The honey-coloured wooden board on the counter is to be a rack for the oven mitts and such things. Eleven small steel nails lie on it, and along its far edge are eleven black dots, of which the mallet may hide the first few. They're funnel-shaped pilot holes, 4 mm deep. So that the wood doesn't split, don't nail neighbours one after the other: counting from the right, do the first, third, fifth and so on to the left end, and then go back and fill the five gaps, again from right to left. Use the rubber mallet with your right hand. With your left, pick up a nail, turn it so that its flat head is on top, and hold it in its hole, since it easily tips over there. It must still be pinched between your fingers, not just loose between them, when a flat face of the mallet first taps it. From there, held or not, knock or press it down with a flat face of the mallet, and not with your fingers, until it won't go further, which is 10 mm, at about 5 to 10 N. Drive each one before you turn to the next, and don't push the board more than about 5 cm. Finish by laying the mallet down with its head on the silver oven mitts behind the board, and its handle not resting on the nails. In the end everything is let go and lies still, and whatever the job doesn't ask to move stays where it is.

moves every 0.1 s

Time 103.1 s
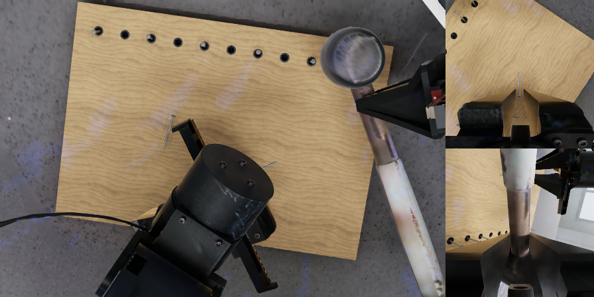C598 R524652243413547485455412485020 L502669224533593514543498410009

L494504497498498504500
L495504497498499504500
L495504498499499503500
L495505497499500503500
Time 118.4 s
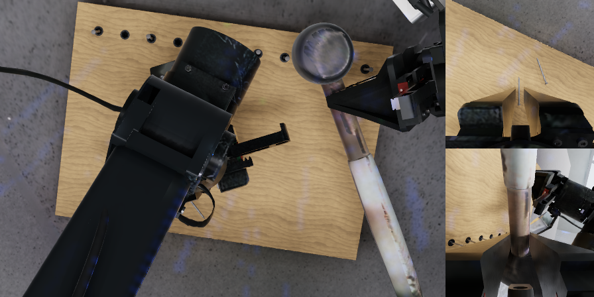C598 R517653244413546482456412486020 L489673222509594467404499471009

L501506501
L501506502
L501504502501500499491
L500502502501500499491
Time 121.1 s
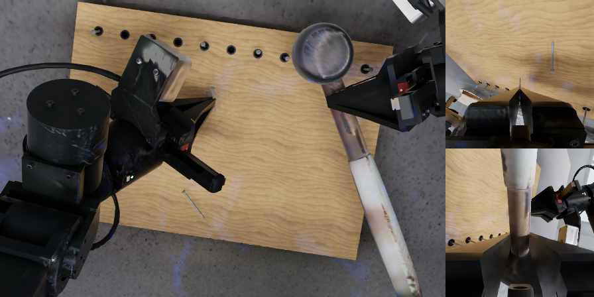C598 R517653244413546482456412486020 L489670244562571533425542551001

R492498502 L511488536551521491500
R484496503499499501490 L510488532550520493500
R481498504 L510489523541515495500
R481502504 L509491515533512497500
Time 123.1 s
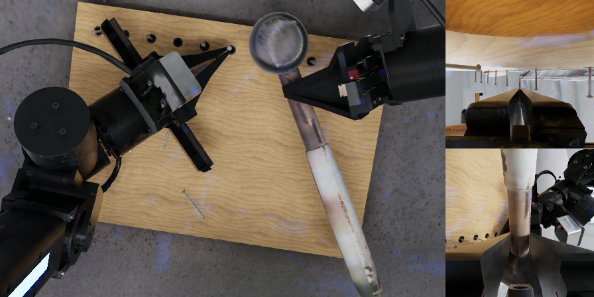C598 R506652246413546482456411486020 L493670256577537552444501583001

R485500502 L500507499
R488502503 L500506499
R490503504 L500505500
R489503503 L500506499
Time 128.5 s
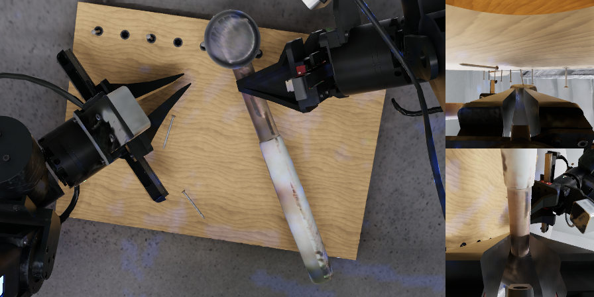C598 R497658248411543482460410484020 L482669249578537551444502583009

R504509499499500496490
R504509499499500497490
R505509499500500497490
R506509499500501497490
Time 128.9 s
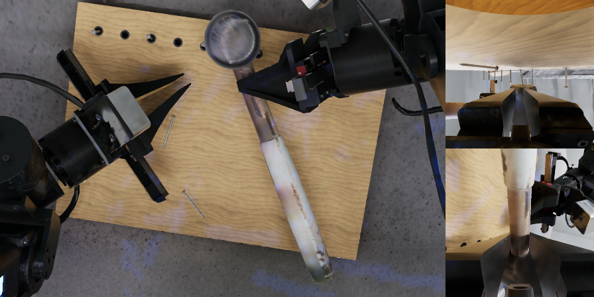C598 R497659247411543481460410483020 L482669249578537551444502583009

R505509498499501497490
R504508498499501496490
R500505499
R499505500
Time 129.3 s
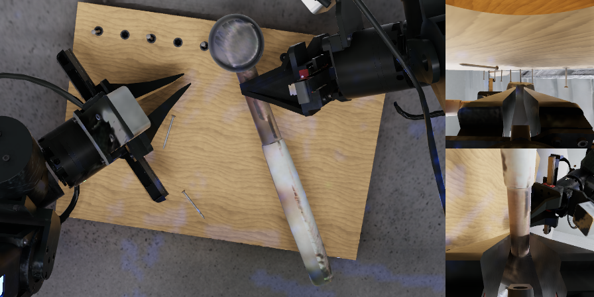C598 R498660247412543482459410484020 L482669249578537551444502583009

R499505502
R500505504
R501505505
R502505505
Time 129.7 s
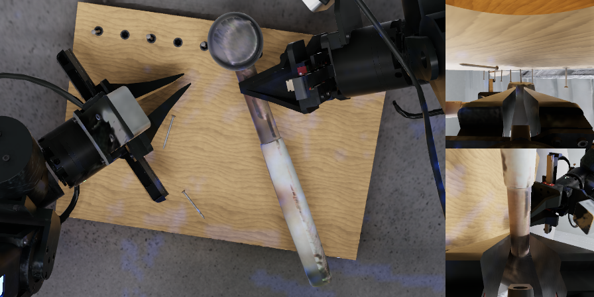C598 R498659247412544481458410486020 L482669249578537551444502583009

R503506505
R504506504
R504506502503500498490
R504506501
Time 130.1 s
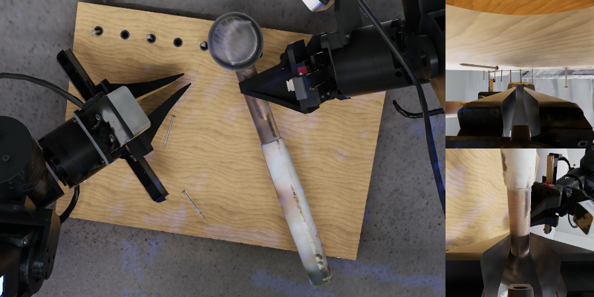C598 R498659247412543481459410486020 L482669249578537551444502583009

R503506501
R502506502
R502506502
R502506502
R502505502
R502505502
R502506502
R502506502
R502506502
R502505502
R502495502 L498497497490496499500
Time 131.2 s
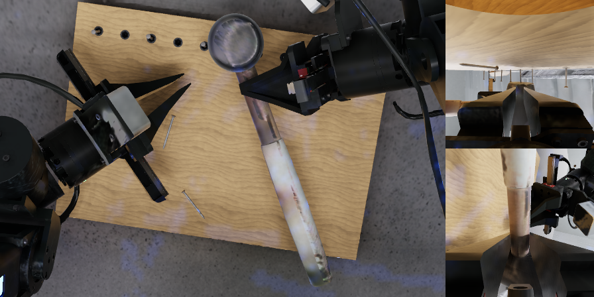C598 R498660247412544481459410485020 L482669248578538551444503583009

R502484502 L497494494479493498500
R502479502 L497495488466488498500
R499475502 L497500480457485498500
R506475502501499506490 L498503473452482500500
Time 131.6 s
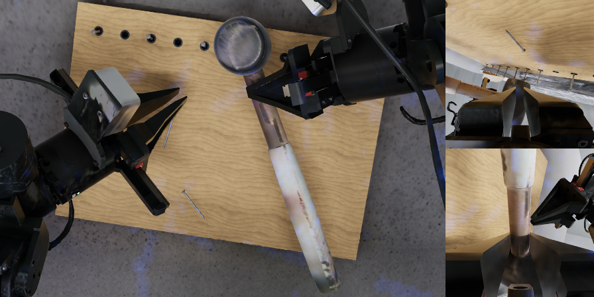C598 R500659246417552481449415487020 L482665243573554543434536566009

R514474501502499509490 L498505470451480502500
R509475503503499511490 L500506469452478505500
R498475505504499511490 L499507468453476508500
R491476506505499511490 L499507466455475511500
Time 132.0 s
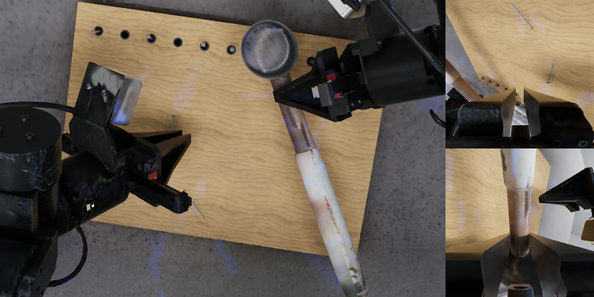C598 R506658245418554480448416489020 L483665232561577521420558518009

R490476506505499512490 L498507466457474514500
R490476507505500512490 L498509466459474518500
R490476506504500512490 L498509466460473521500
R490476506504500512490 L497513468464474524500
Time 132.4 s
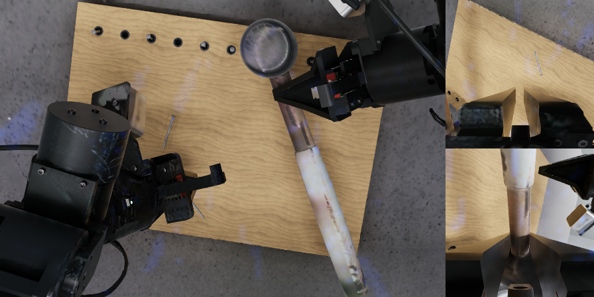C598 R506657246418553481449415486020 L485666221541591495413537467009

R490478504502500511490 L496514470467475527500
R492483502501500509490 L495514478475480524500
R494489501500500507490 L493514484482485520500
R496493500500500505490 L493510492490491512500
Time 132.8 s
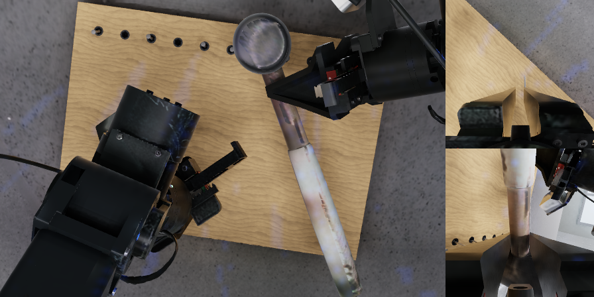C598 R504653246414547481455412485020 L486670214523594474419504442009

R498496500 L494505495496496507500
R499498500 L495502498499499504500
L496502498499500503500
L496502498499500503500
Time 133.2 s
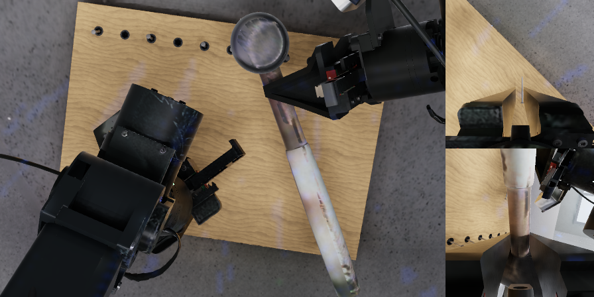C598 R503653247413546481456411485020 L485670214521594473420501440009

L496502498499500503500
L497502499
hold
hold
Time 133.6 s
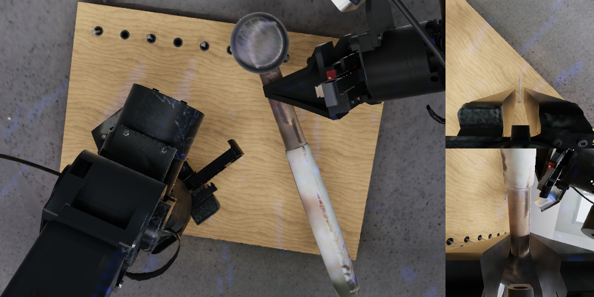C598 R503652247413546481457411485020 L484671214520594472420499440009

hold
hold
L500503500
L500506500
L500507500
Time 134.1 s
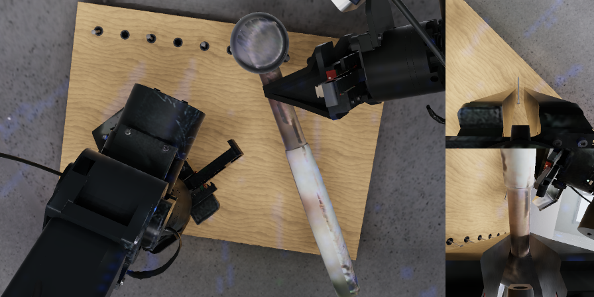C598 R503652247413546481457411485020 L484672213519594472420498440009

L501507501
L501506501
L501506501
L500504501501500500491
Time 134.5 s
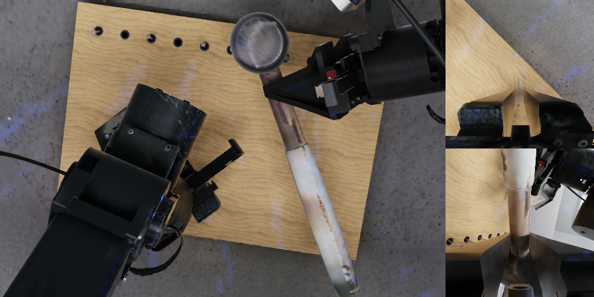C598 R503652246413546481457411485020 L485674213520594472420499440005

L500502501501500500491
L498502500
L498502499
L498502499
L497502499
L498502499
L498502500
L498502499
L498502499
L498502500
L498502500
L498502500
L498497499
L498493500
L497489504508506493500
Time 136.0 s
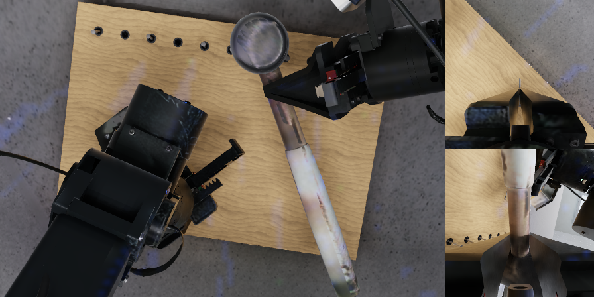C598 R503652246413546481457411485020 L484674213519594473419499441001

L499485510516512484500
L503483528529520475500
L505483540537526471500
L504484549544530473500
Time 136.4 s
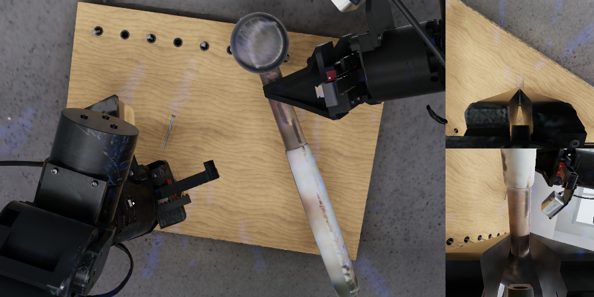C598 R503652246413546481457411485020 L480671221538592498413535467001

L504484553548531476500
L505483553552531482500
L504483554554530486500
L504485552556529491500
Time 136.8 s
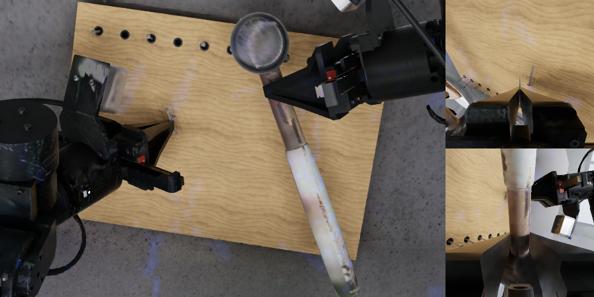C598 R503652246413546481457411485020 L478670238559575531419553525001

L503485550557528495500
R492498501499499500490 L505485544556525499500
R484496502498498500490 L505485539555522502500
R480500503498498500490 L507487529545518503500
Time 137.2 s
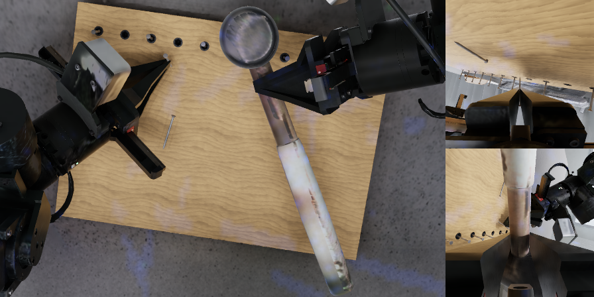C598 R500651248413545480457411484020 L478671254569550553431521570001

R482505501496499500490 L507489520536514503500
R491506501 L506489510521509501500
R498504502 L504489503511506499500
R501502503 L504489501506504498500
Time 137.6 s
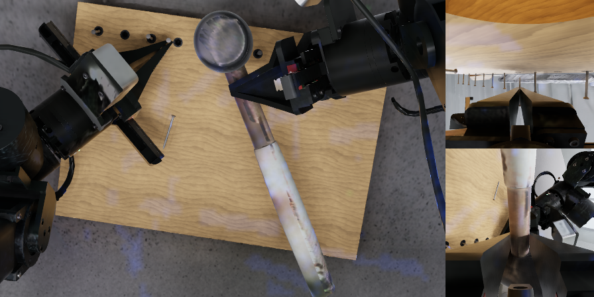C598 R496652247414545477457411486020 L478670258571540558436502577001

R501502502 L504491500504504498500
R500503502 L504493499503504498500
R500503501 L504493499503504498500
R501502501 L503494499502502499500
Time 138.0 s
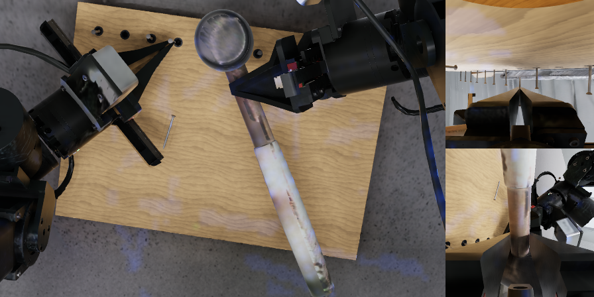C598 R496652247414545478457411487020 L479669258573538557438502578001

L501496500
L501498500
L501497501
L501498500
hold
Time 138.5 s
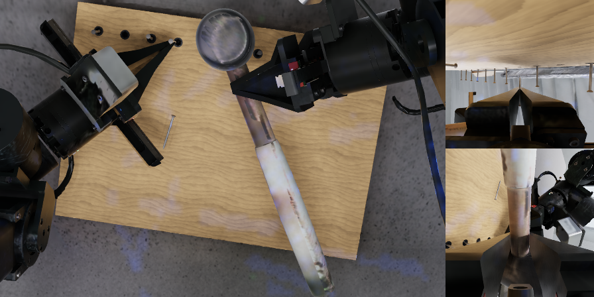C598 R496652247413545478457411487020 L479669258573538557438501579001

hold
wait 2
R495500501 L500502501
R490500502 L500505501
R483500503 L500508500
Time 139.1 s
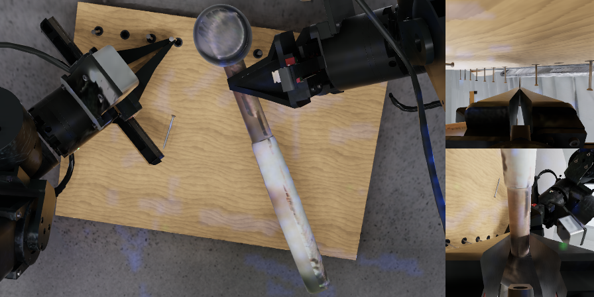C598 R495652248413545478457411487020 L479669258573537557438501579001

R479501503501500500490 L500511498
R485501502 L500508499
R489502504 L500506499
R490503505 L499506499
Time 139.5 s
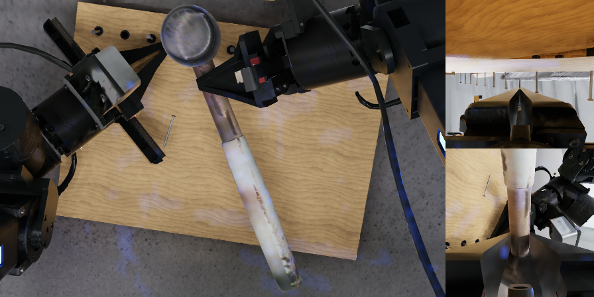C598 R488653248413544478458410487020 L479671258573537557438501579001

R489504504 L499507499
R492503503 L499506499
R493505502 L499505499
R495506502 L499505499
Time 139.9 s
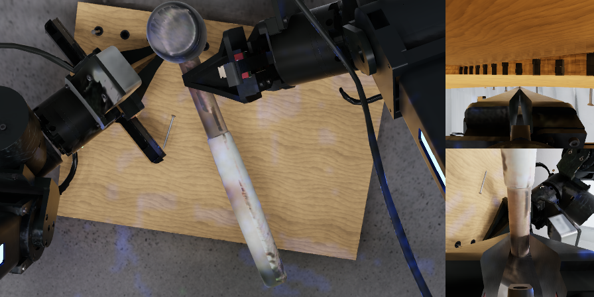C598 R485654249413544478458410487020 L479672258573537557438501579001

R495507503 L499505499
R497505503 L499505499
R498506502 L499504499
R500507502 L499504499
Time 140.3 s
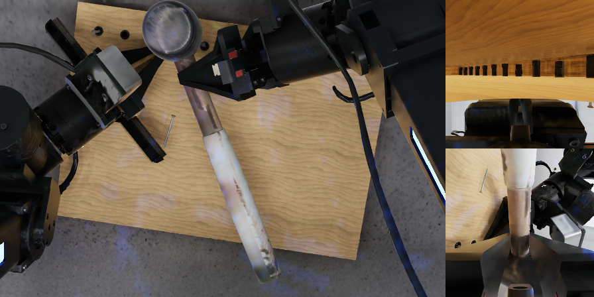C598 R484655249413544478458410487020 L479672258573537557438501579001

R500506502 L499504499
R500504501 L499503499
R500503501
R500502501
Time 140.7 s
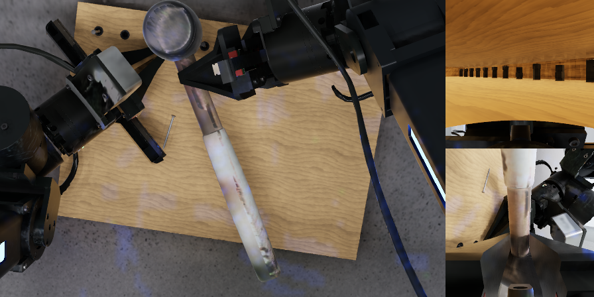C598 R484656249413544478458410487020 L479673258573537557438501579001

R501502501
R501502501
R500502501
hold
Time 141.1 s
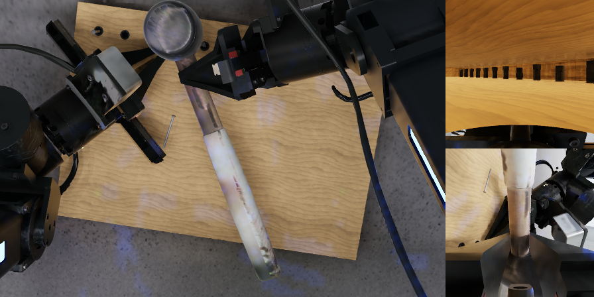C598 R484656249413544478458410487020 L479673258573537557438501579001

hold
hold
hold
hold
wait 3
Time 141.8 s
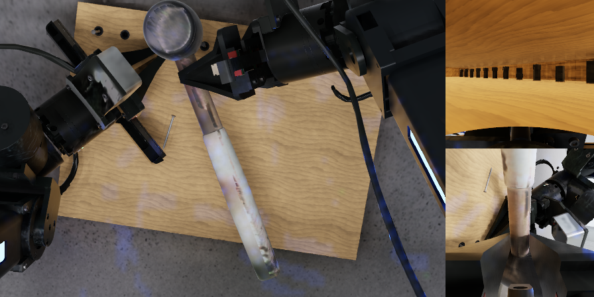C598 R484656249413545478457411487020 L479673258573537557438501579001

hold
R501504500
R502507499
R502508499
R503509498
R503509498
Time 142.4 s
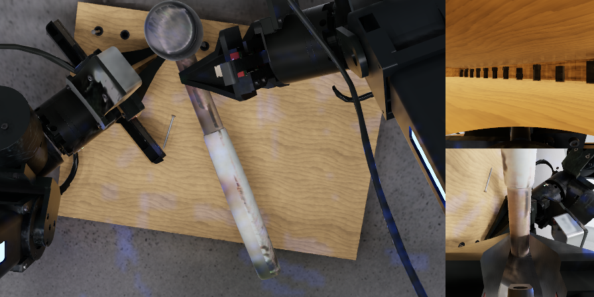C598 R484657249412543479459410486020 L479673258573537557438501579001

R503510498
R502510499
R502511499
R502511499 L500500500500500500514
R502512499 L500500500500500500509
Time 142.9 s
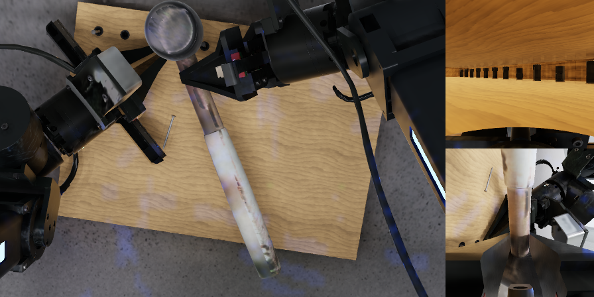C598 R484657249412543479459410485020 L479673258573537557438501579007

R502513499 L498500499500500500505
R503513498 L496499497
R503514498498500498490 L492497493
R502514497497500498490 L489493491
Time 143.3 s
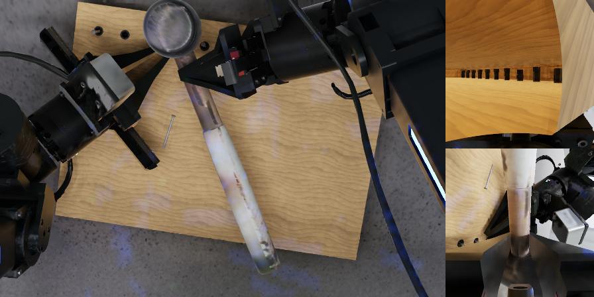C598 R484657250412542479461410483020 L477673256573538557438502578009

R502514497497500497490 L485490489
R503514497497501496490 L483489487
R503514496497501496490 L484491487
R503514496497501496490 L486493489
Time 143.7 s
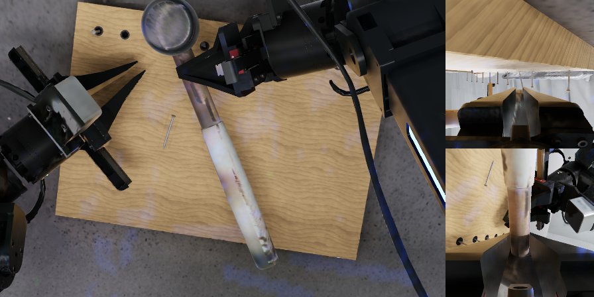C598 R483657251411541480462409482020 L470670251573537558438501578009

R504514496496501495490 L493496493
R504513496496501496490 L499497497
R504512496497500496490 L501498499
R503510497497500496490 L501498499
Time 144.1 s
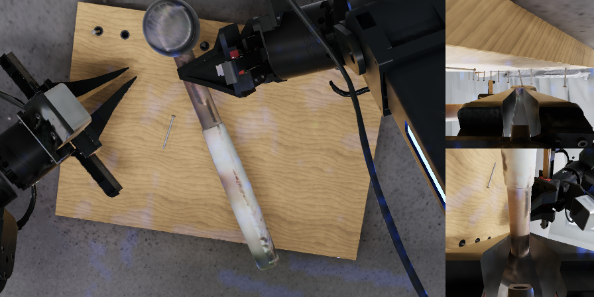C598 R483658250412542479462409482020 L469669250573537557438501578009

R503508497498501496490 L501499499
R503508497498501497490
R503507499498501497490
R502506501499501497490
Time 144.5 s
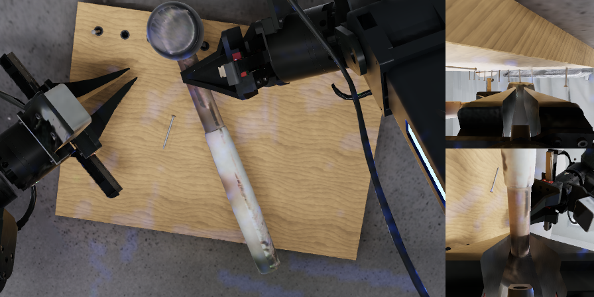C598 R484659249412542478461409485020 L469669250573537557438501579009

R501504501
R501504501
R501492501
R501481501
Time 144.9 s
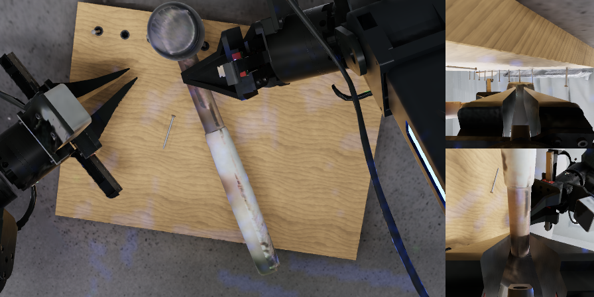C598 R484659249413544478458410486020 L469669250573537557438501579009

R501477501 L500496497488497502500
R498473502501499503490 L499493494477494503500
R507470501502499505490 L501496488463489508500
R516467499503498507490 L502503481452486512500
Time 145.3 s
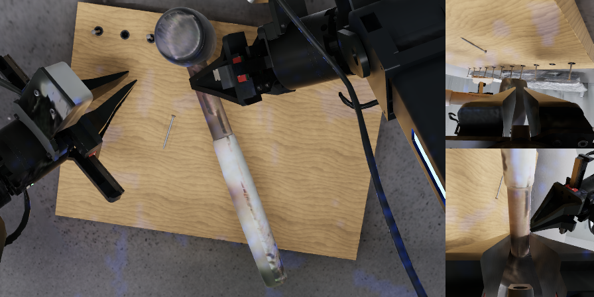C598 R488658248418552478449415489020 L470664248567557548432520570009

R530468498504498509490 L506507476449485519500
R536469498505497512490 L506511472449485524500
R537472498506497514490 L506513470452487530500
R534474498507498515490 L504513470454489534500
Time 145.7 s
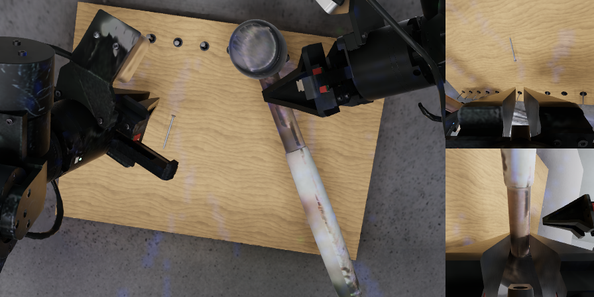C598 R506658245419553475448415490020 L475664242539591511415531543009

R523475500507499515490 L502516470459492538500
R515477502506500513490 L500516471464494540500
R502475506507500513490 L496516477474497534500
R494475508506500512490 L493515482482499527500
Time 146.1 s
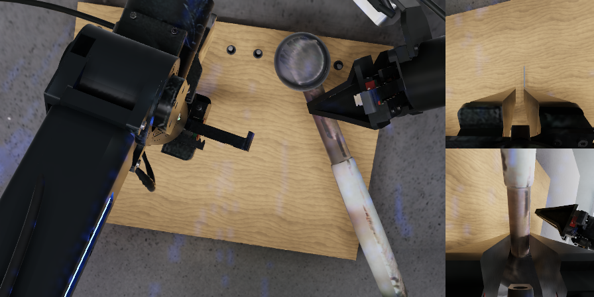C598 R514658242419552474449415489020 L479669235499597475405508531009

R490476510506501512490 L492509490490499516500
R489476511506502513490 L492504495496499508500
R489476511506502513490 L494501497498499504500
R489476511506502513490 L495501499499500503500
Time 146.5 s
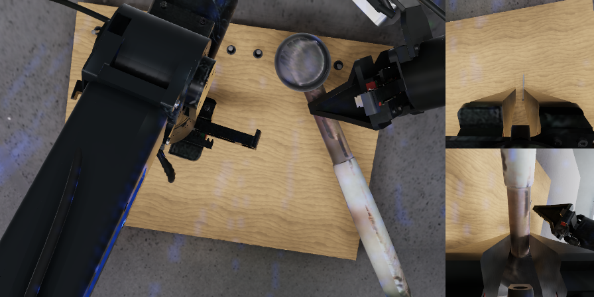C598 R514658243419552474450414487020 L478671234492595469405502530009

R489476510505503513490 L495501499
R490479507503503511490 L495502498
R493484505502502509490 L496502499
R495490503500501506490 L498501499
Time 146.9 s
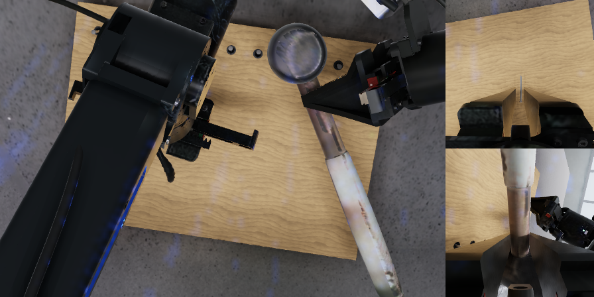C598 R512653244414546477456411484020 L477671233490594468405500530009

R497494501500501504490
R498497500
hold
R500498501
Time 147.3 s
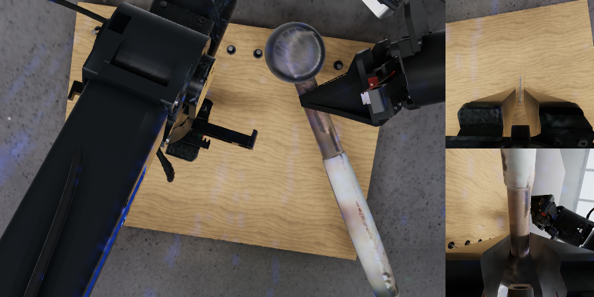C598 R511652244413544477459410485020 L477671233490594468405500530009

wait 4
L500503500
L500506500
L500505500
L501505501
